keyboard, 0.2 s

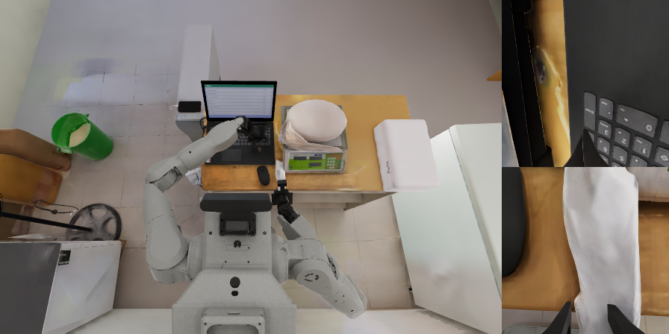R 152 1239 269, -2 73 69, 100 -2 5, 24. L 82 1198 537, 61 80 -1, -79 61 1, 0. Camera 1338, 0 95 30, 100 0 0

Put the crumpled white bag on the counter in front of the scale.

R> a1 x6
